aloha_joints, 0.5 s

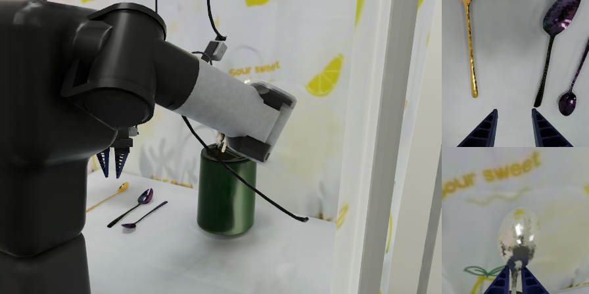R joints -57 -40 51 -127 7 102 -13, 514 -142 350, 94 -17 -29, -18 -98 -1, 13. L joints -69 42 -57 -55 84 88 58, 415 198 103, -18 -10 -98, 10 -99 8, 35. Camera -531 -649 634, 83 44 -34, 47 -88 0
[-1.203, 0.724, -1.000, -0.963, 1.462, 1.544, 1.008, 0.34, -1.002, -0.705, 0.891, -2.208, 0.115, 1.787, -0.223, 0.13]

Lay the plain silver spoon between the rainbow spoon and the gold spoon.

[-1.266, 0.698, -0.936, -0.963, 1.580, 1.669, 0.877, 0.34, -0.849, -0.855, 0.951, -2.416, 0.351, 1.603, -0.219, 0.00]
